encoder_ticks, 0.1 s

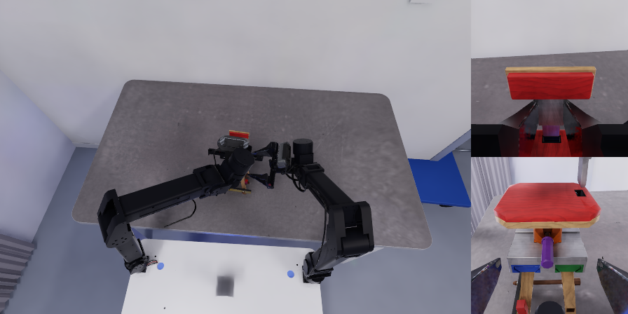R joints 10 91 54 -1 -67 -37, 329 -80 177, 12 96 -24, 99 -13 -1, 86. L joints -56 99 83 -12 -48 -21, 366 -27 268, 94 -9 -33, -10 -99 -1, 22. Camera -108 -41 973, 50 3 -86, 5 -100 0
2167,3088,2659,2041,1281,1629,86,1412,3179,2989,1911,1497,1807,22

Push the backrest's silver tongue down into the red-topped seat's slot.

2183,3093,2648,2080,1285,1644,88,1412,3179,2989,1911,1497,1807,0
